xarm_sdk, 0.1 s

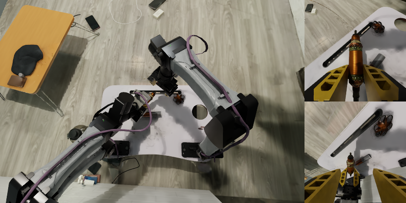R 269 -16 142, -14 15 -98, -63 -78 -3, 66. L 210 68 75, 49 -47 -73, -68 -73 1, 29. Camera 55 5 717, 26 2 -97, 3 -100 -2
right.set_servo_cartesian([269.3, -16.3, 142.1, -178.2, 11.7, -38.6])
right.set_gripper_position(593)
left.set_servo_cartesian([210.3, 67.8, 74.9, 178.8, -42.8, -41.9])
left.set_gripper_position(264)

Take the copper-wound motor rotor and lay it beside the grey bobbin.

right.set_servo_cartesian([259.6, 8.7, 128.4, -179.4, 16.2, -43.9])
right.set_gripper_position(592)
left.set_servo_cartesian([221.5, 54.4, 102.3, 179.3, -48.7, -44.1])
left.set_gripper_position(0)
